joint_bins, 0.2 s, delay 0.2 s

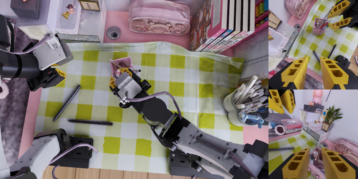R joints 58 74 15 50 13 -12, 223 53 169, 70 70 -15, 71 -67 22, 27. L joints 16 69 71 -84 29 74, 214 209 227, 25 -43 -87, -87 -50 1, 29. Camera 49 -8 801, 21 2 -98, 7 -100 0

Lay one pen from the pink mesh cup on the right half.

128 130 127 131 128 128 72 128 128 128 128 128 128 81
